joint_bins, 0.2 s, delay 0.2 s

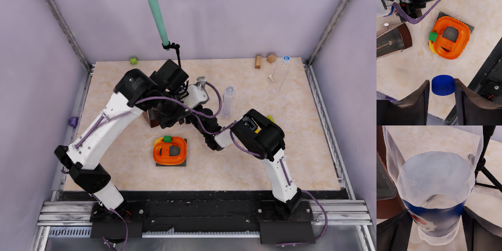R joints 44 126 60 63 9 -1, 429 67 83, 82 57 -8, 57 -82 2, 61. L joints -47 94 118 -90 -1 23, 230 92 307, 29 -28 -92, -91 -37 -18, 31. Camera -170 12 966, 49 3 -87, 0 -100 -3

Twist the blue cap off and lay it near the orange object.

128 128 128 129 127 128 249 123 118 115 131 126 186 0
